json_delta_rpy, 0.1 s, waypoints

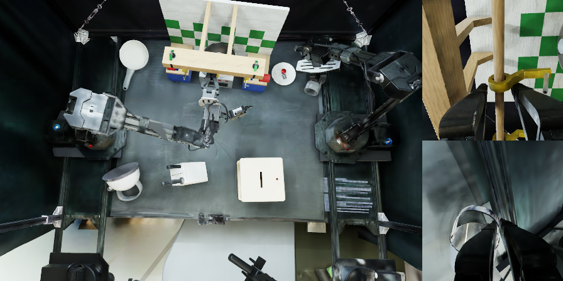R 221 -400 45, -21 -48 -85, -20 -83 52, 3. L 151 33 274, 99 -13 7, 7 -1 -100, 24. Camera -200 22 1029, 18 1 -98, 2 -100 -1

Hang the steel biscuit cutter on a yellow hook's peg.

{"right": {"position": {"x": -1.8, "y": 0.3, "z": -1.4}, "rotation": {"roll": -0.5, "pitch": 1.2, "yaw": 0.0}, "grip": 0.00}, "left": {"position": {"x": -0.1, "y": 0.0, "z": 0.1}, "rotation": {"roll": 0.6, "pitch": 0.0, "yaw": 0.6}, "grip": 0.38}}
